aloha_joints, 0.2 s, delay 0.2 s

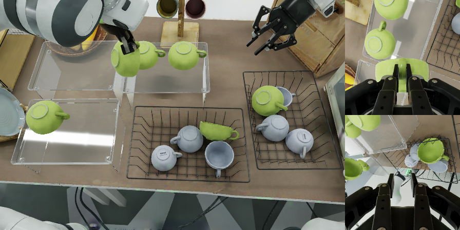R joints -28 11 32 -94 37 85 25, 519 -176 298, -31 64 -70, -47 -75 -47, 30. L joints -18 -20 -8 -116 -3 113 49, 476 157 341, 28 -9 -95, -92 -32 -24, 12. Camera -8 4 855, 47 6 -88, 6 -100 -3
[-0.317, -0.348, -0.134, -2.021, -0.057, 1.975, 0.853, 0.13, -0.490, 0.193, 0.554, -1.638, 0.638, 1.483, 0.439, 0.34]

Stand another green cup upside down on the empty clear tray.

[-0.255, 0.052, -0.178, -1.689, 0.500, 1.595, 0.948, 0.00, -0.435, -0.345, 0.563, -2.175, 0.399, 1.931, -0.180, 0.35]
